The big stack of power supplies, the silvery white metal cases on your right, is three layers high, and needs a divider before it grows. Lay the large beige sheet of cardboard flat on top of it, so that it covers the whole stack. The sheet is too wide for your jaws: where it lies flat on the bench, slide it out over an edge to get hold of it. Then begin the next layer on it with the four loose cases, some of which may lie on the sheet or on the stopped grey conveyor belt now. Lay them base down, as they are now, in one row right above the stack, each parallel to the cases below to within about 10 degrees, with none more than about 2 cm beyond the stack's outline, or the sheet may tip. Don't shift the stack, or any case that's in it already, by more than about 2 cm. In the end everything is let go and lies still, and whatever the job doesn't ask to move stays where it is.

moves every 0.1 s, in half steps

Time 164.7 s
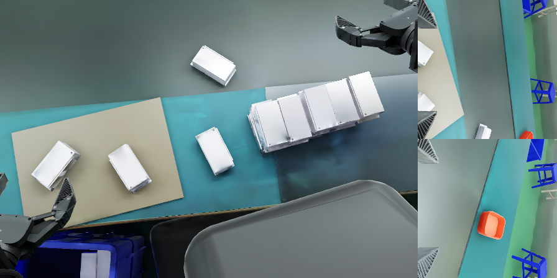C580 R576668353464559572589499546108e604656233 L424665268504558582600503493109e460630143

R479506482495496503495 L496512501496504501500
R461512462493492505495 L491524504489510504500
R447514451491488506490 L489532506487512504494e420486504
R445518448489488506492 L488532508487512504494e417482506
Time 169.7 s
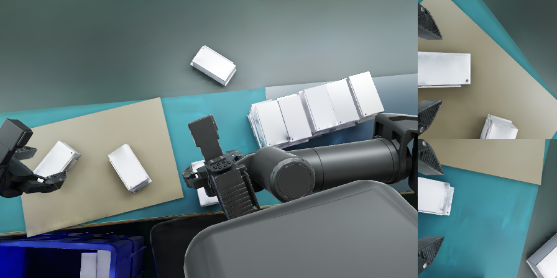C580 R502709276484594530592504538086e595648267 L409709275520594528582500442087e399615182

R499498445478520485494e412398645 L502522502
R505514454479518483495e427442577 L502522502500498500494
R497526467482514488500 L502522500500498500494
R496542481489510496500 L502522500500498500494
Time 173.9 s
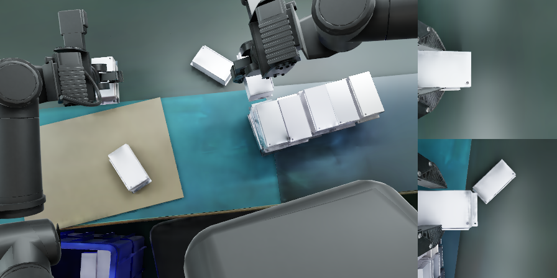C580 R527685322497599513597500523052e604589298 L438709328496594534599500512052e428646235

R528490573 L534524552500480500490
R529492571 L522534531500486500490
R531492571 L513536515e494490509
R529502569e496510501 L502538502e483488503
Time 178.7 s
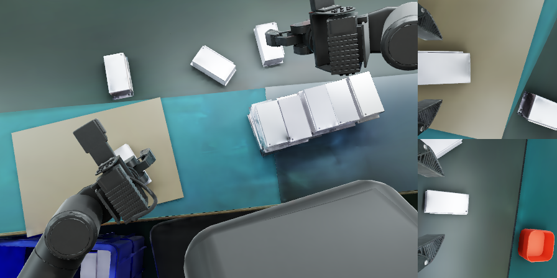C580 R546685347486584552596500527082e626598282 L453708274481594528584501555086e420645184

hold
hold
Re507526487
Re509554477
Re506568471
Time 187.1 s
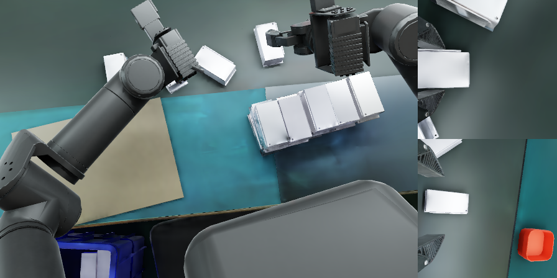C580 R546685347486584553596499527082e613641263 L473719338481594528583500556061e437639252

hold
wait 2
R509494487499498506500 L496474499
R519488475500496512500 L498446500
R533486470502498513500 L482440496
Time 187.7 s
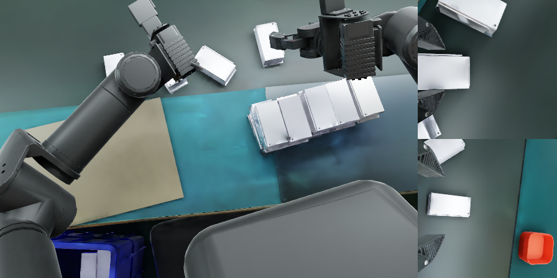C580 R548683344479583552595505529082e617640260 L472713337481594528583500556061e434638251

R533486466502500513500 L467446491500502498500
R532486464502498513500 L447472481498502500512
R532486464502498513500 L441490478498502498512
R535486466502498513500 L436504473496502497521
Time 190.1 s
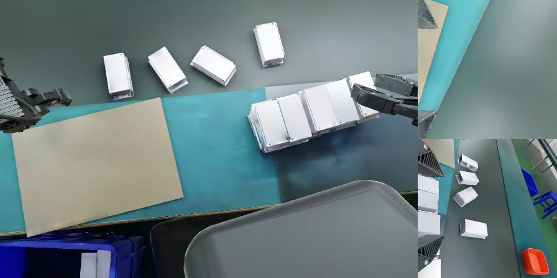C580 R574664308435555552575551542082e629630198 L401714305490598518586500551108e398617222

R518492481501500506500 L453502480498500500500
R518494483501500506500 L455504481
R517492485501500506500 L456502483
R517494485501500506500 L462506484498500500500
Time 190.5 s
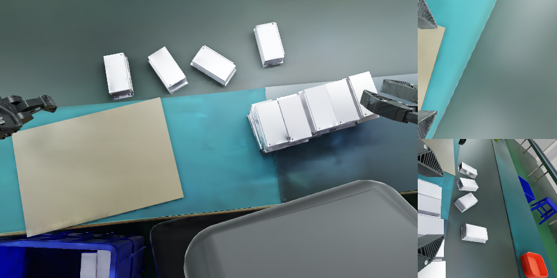C580 R576662305431551551572554543082e628628193 L393715302490598517586500551108e397615221

R517496485501500506500 L466510487
R517496487 L473516491498500500500
R516498491499500504500 L483518493
R511498494 L493514496
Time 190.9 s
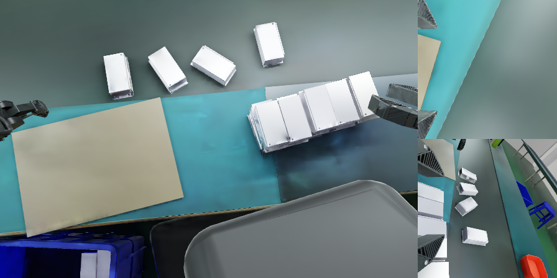C580 R578661302429548551570557544082e627626190 L387718300491598516586500551108e397616221

R511500494 L498514498
R507498493 L500516498
R507498495 L502516498498500500500e509516508
R505498497 L500512500e509514508
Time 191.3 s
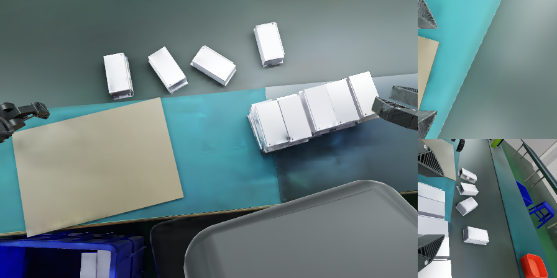C580 R579661302429548551570557544082e627626189 L387721299491598515586500551108e398617222

R505498495 L502510500
R506498493 L502510500
R507498495 L502512500
R507500497 L502510500
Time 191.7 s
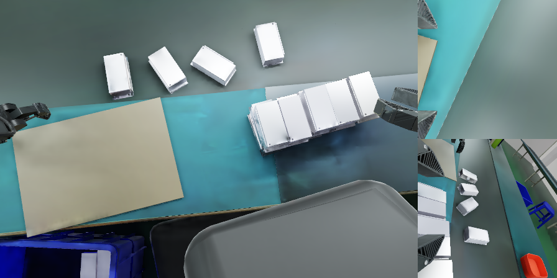C580 R580660301429548551570557544082e626625188 L387722299491598515586500551108e398618222

R504500499 L502506500
L504504501
hold
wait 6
R494510478497502505500 L498502498
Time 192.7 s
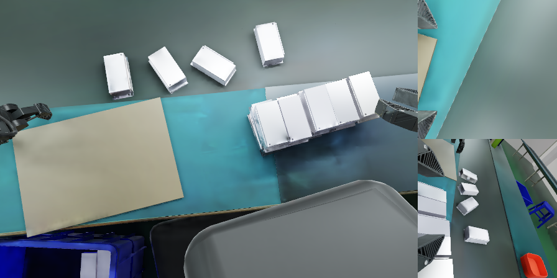C580 R581660300429548551570557543082e625625187 L387723299491598515586500551108e399619222

R484522456494502511500 L495508493
R475530444491500515493 L497512495
R473532443491500515493 L496514497
R473532443491500513489 L500510500
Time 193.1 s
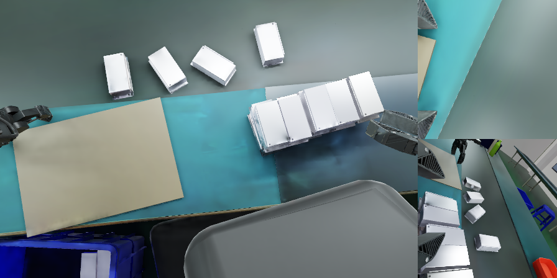C580 R577666290425544550564565540076e619622178 L386725299491598515586500551108e399619223

R473530442491500515492 L500508500
R475528440491502515489e482456460 L498508502
R480530439491502515492e489448461 L500504500
R481534433487500514491 L502500498
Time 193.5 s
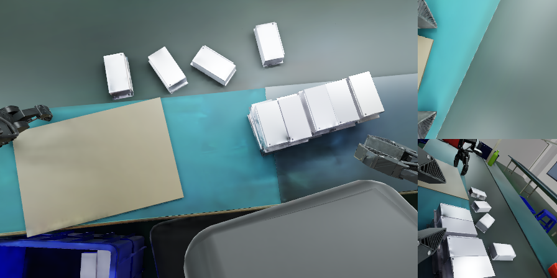C580 R572671278421538548558573536064e615615170 L386726299491598515586500551109e399620223

R480534437487502514495
R479530441491502515500
R480530439491502515500e505452485
R480530439489502514500e518446491
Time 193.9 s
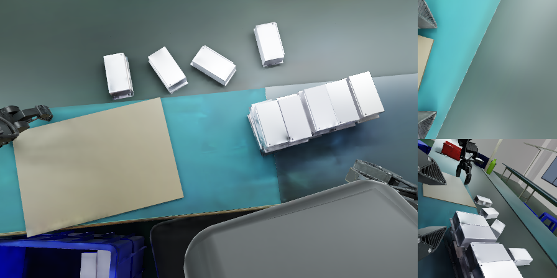C580 R569675269419533548552579533061e612609166 L386726299490598515586500551109e399620223

R477536434487498514500
R473534440489500514500
R473530443491502515500e510478500 L500502498
R471530443491502515500e519476506 L503502496
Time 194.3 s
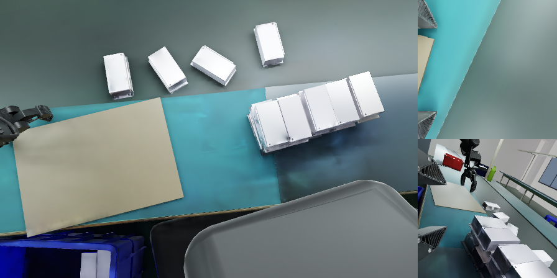C580 R564682256416528546543586527061e612604165 L386726299491598515586500551109e399620223

R470534437487498516500 L505502495
R467534442489500516500 L514502491
R468534449491500515500 L521502486
R462534454491502515500e516508511 L530502482498502498500
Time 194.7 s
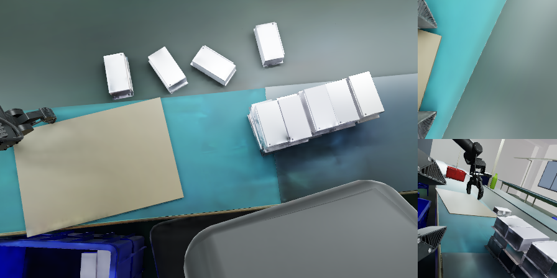C580 R558689245413522545534592520061e612604165 L389726297491598515586500551109e398619220

R459536459491502515500e521512517 L535502477
R454538454489498514500 L542506474500504500500
R451536461491500515500 L547504471
R449536471493500515500 L556504466
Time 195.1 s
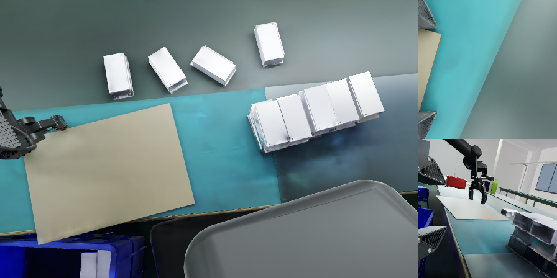C580 R550696237412517544525596514061e613609167 L397726293490598516587500550109e397618215

R446538475493500515500e502544519 L556508464
R447538481493502515500e507546524 L558506463498504498500
R445540479491500515500 L561506459498506498500
R442538486491500515500 L562504457
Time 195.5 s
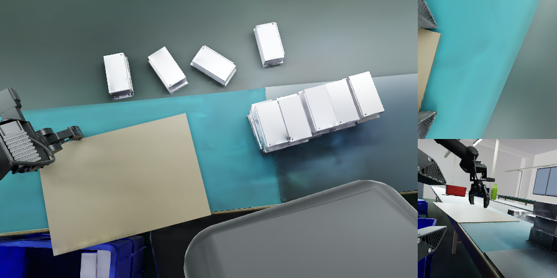C580 R541703233411511544517598509061e612616169 L405726287490598517587500549109e396617210

R440536494493500515500 L562504457
R440536494493500515500e486556528 L557508462496504497500e502508478
R440536496493500515500e489556533 L552506466e504510480
R442536492493498513500 L549504469
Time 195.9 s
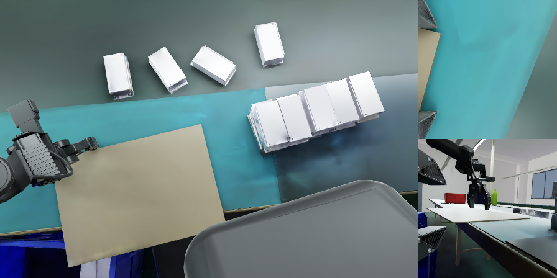C580 R528711231410504544506600503061e608628174 L416726280491598516588500548109e396617206

R449530498494500511500 L542504472
R459520500496500509500 L531508480
R465516499499500506500e499528524 L524510482
R469516500497500504500e505524526 L524508482498504498500
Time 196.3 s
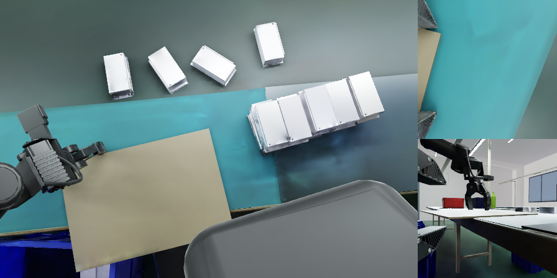C580 R521716231411501545501600501061e604635177 L420726278491598516588500548109e396618204

R473514494 L526506481
R480508500 L522504482
R482508500 L517504485
R482508500e503514517 L513502488
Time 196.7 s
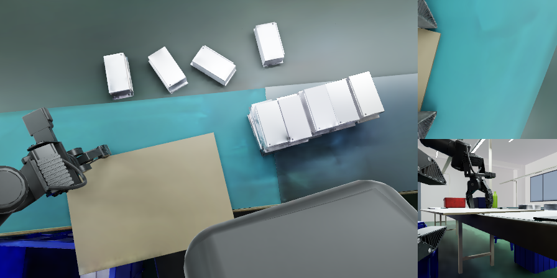C580 R517718231411501545500600500061e603637179 L423726277492598516589500546109e396617203

R480508500e506514520 L510502490
R480506498 L508502491
R482506498 L506502493
R485508501 L505504495
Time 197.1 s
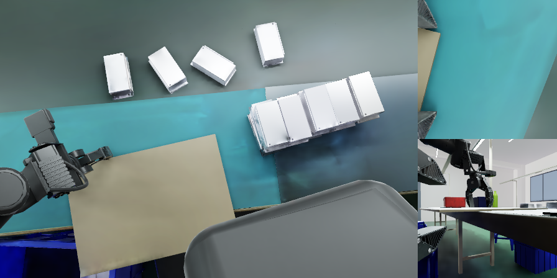C580 R514719232410501545500600500061e604639181 L424726276492598516589500546109e396617203

R485506501 L505504495
R492502500e507508514 L505504495
R492500500e510506512 L505504497
R492502498 L505502495
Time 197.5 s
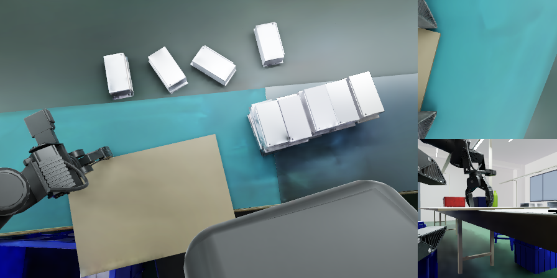C580 R513719232411500545500600500061e604640183 L424726276492598516589500546109e396617203

R491502502 L505502495
R500500500 L500500500
R500500500
hold
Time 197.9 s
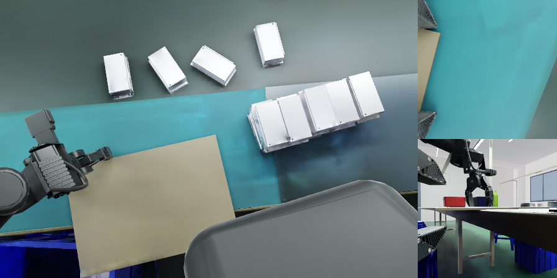C580 R512719232410500545500600500061e604640183 L424726275492599515589500546109e396617203

hold
hold
hold
hold
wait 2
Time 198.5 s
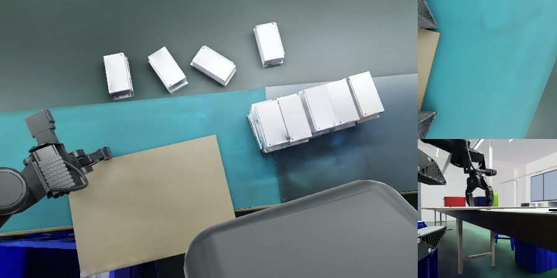C580 R512719232410501544500600500061e604640183 L424726275492599515589500546109e396617203

R493498513500500500480 L494478507
R487496526502500500480 L489454514
R478494526502500502468 L486440530
R473498521500500500478 L486442538
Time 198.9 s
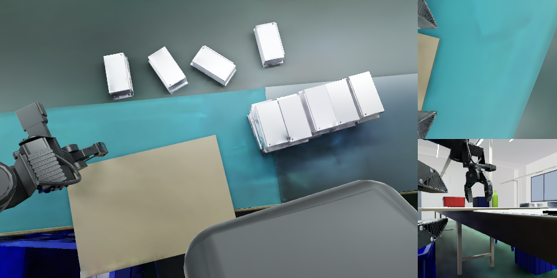C580 R509719236410501544501600500034e604642185 L423719277493599514589500546109e395614204

R480498510500500500462e503510515 L489448545
R491496504502500502471e509508516 L490452551
R496500497502498500483 L492458558
L496462560
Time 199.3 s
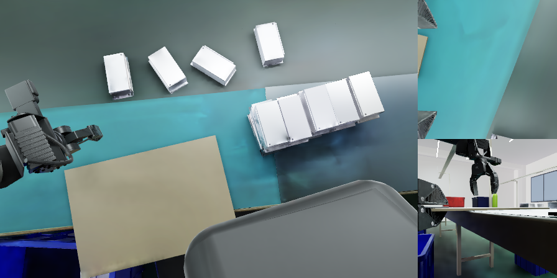C580 R507719237410500544500600500004e604643187 L422710286493599514589500546109e395615208

L496462560
L496462560
L495464556
Re510504512 L496466552
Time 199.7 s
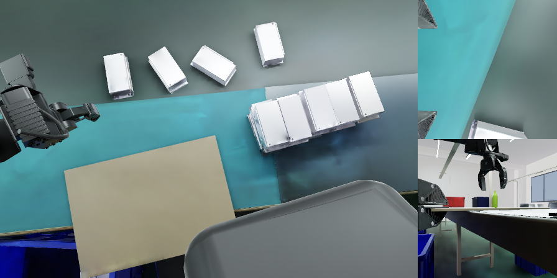C580 R507719237410500544500600500004e605642187 L421704296493599514589500546109e396617214

R498470500e528486504 L495478534
R500442498 L496488518
R508424502 L497494505
R516426503 L499496504
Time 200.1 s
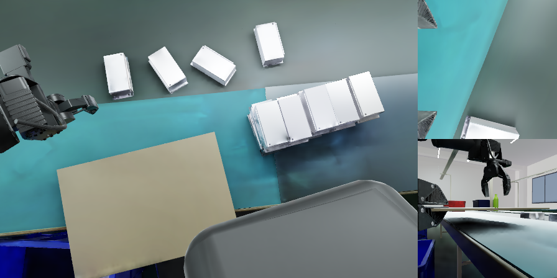C580 R507710237410500544500600501004e611638186 L421703298493599515589500546109e397618216

R521434508 L499496504
R525440509 L499496504
R528448512
R526456511
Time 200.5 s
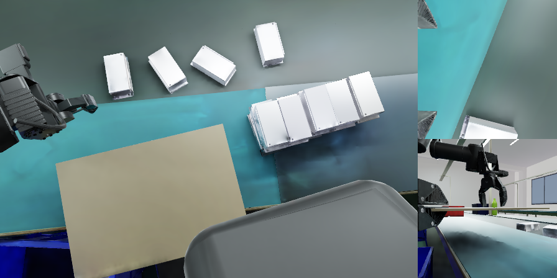C580 R512696240410500544500600501004e620630185 L421702299492599515589500546109e397618216

R521464508
R515476505
R513480507
R513482509
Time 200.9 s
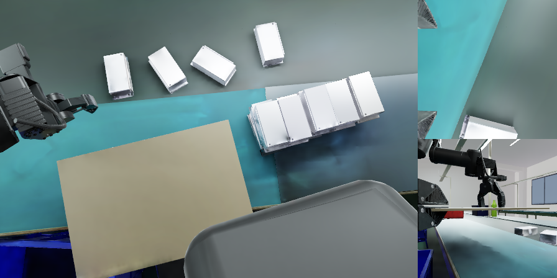C580 R515691241410500543500600501004e624626185 L421702299492599515589500546109e397618216

R511484506
R511488506
R509490506
R507490506
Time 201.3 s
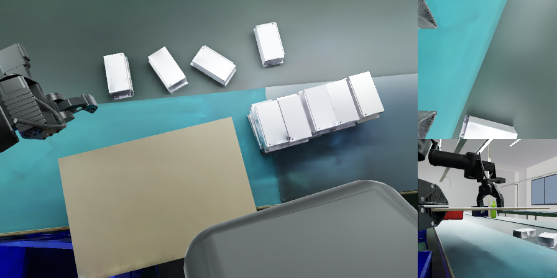C580 R516689241410500543500600501004e626623186 L421702299492599515589500546109e397618216

R507490506
R509490506
R507492506
R505496503
